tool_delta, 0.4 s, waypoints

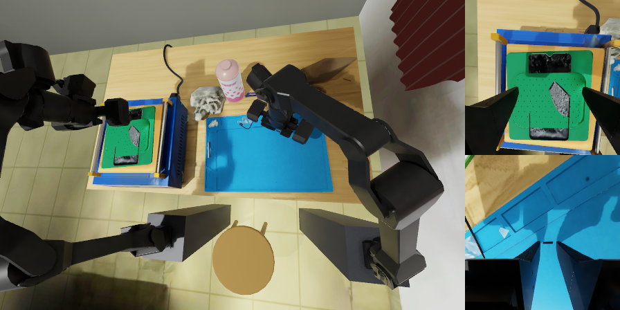R 44 581 207, 3 100 -2, 86 -3 -52, 21. L -412 412 205, -5 97 25, 100 5 3, 85. Camera 601, -18 96 22, 98 18 0

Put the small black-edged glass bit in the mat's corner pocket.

R501500504500500500502 L499501500500500500501
